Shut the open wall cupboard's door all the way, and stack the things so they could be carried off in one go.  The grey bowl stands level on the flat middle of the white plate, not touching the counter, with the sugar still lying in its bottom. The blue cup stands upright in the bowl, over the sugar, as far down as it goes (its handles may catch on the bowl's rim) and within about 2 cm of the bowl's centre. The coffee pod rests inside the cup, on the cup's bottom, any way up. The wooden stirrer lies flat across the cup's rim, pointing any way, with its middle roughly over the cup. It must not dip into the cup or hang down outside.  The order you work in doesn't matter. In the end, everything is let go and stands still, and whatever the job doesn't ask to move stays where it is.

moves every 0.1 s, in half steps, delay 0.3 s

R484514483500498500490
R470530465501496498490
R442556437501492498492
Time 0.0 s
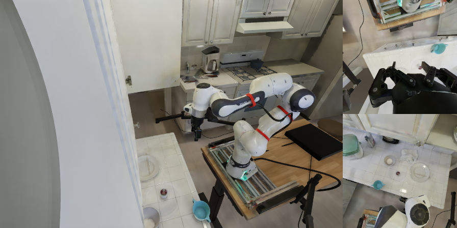C537 R533683434493600495511496401088e657608438

R424578414502490497500
R408592397503490495500
R401600393504490493500
R395600392502490492500
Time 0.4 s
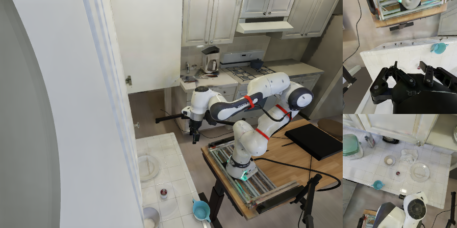C537 R529688429493600495514497401077e652606438

R389596393502490492500
R385594393502490492500
R382596391504490493500
R382600391504490493500
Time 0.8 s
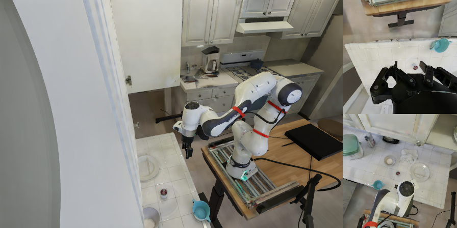C537 R516704411494600497523498403077e629598435

R382602391504490493500
R387610396504490493500
R391616401503490495500
R409608419500492496500
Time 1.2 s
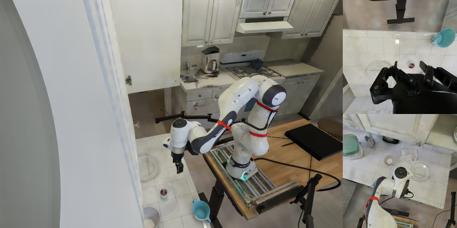C537 R502718395497600499530499404077e604597426

R425596435500494496500
R445560460
R462528474
R474504484
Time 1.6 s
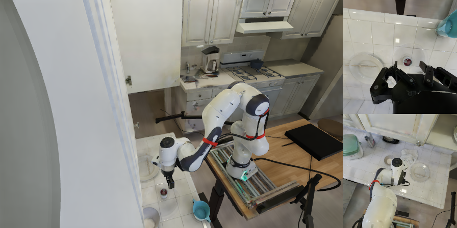C537 R490735383500600500535501406077e585602416

R483492490
R486490492
R491492492
R494496494
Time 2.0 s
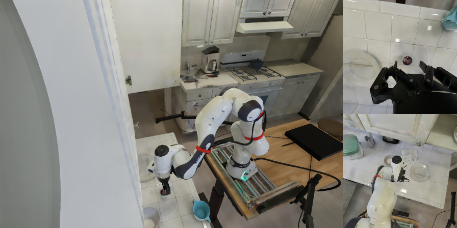C537 R487739381500600501536501407077e578606413

R498498496
hold
hold
hold
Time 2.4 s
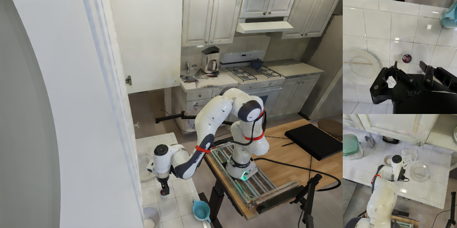C537 R486738380500600500535500406077e578606413

hold
hold
hold
hold
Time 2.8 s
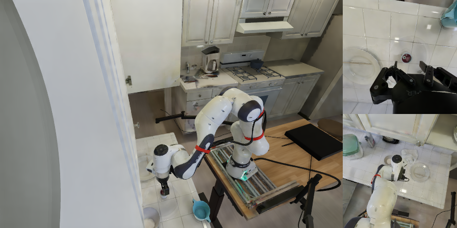C537 R486738380500600500535500407077e577606413

hold
hold
R500526500
R499552497
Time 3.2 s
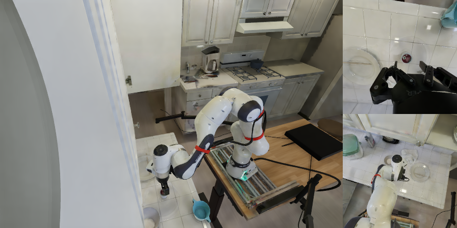C537 R486738380500600500536500407077e577606413

R498576496
R491590495
R489568495
R489542495
